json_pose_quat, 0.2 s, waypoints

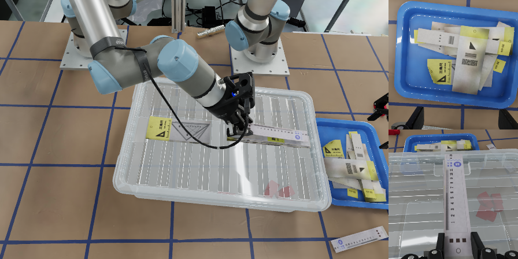R 523 200 236, 6 65 -75, 99 -12 -2, 34. L 533 578 224, 0 0 -100, 100 0 0, 88. Camera 870 7 830, -49 6 -87, 2 100 6
{"right": {"position": [0.523, 0.200, 0.236], "rotation": [0.240, -0.701, -0.620, -0.257], "gripper": 0.034}, "left": {"position": [0.533, 0.578, 0.224], "rotation": [0.001, -0.706, -0.708, 0.001], "gripper": 0.088}}

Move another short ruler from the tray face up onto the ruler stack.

{"right": {"position": [0.523, 0.200, 0.234], "rotation": [0.234, -0.691, -0.633, -0.258], "gripper": 0.000}, "left": {"gripper": 0.087}}
